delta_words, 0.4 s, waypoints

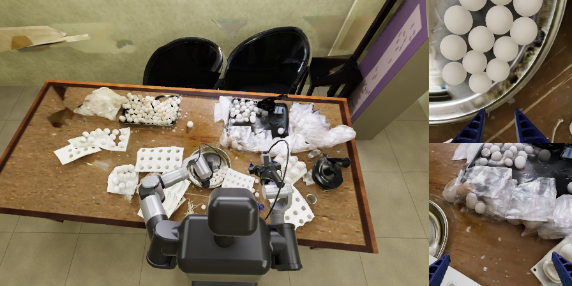R 228 1194 528, -12 56 82, 99 -2 15, 103. L -108 1370 457, 0 100 0, 56 1 -83, 30. Camera 1426, -2 88 48, 100 2 0

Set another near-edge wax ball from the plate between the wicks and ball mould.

L away 25 ccw 1 tipright 1 close 1
